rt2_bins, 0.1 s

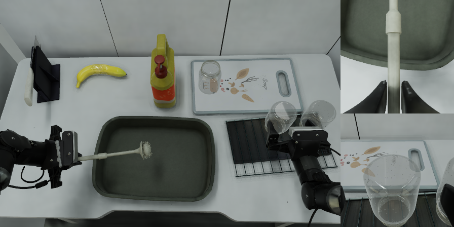R 341 -287 128, 94 4 -35, 5 -100 0, 98. L 230 298 137, 21 -35 -91, -98 -15 -16, 15. Camera -5 0 869, 46 6 -89, 3 -100 -5

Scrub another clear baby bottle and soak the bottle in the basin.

0 128 128 128 128 128 128 0 128 128 128 128 128 128 255
